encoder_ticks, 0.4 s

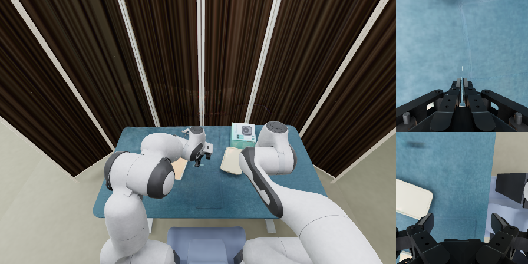R joints 0 -41 1 -153 1 113 44, 335 -240 308, 2 0 -100, -100 -3 -2, 85. L joints -8 20 -14 -125 8 144 25, 519 42 89, 0 1 -100, -99 12 0, 3. Camera -84 12 1095, 65 2 -76, 0 -100 -3
2053,1585,2060,307,2056,3338,2552,85,1958,2272,1891,622,2140,3687,2328,3

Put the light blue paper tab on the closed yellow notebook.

2053,1585,2060,307,2056,3338,2552,85,2050,2277,1917,629,2127,3688,2456,0
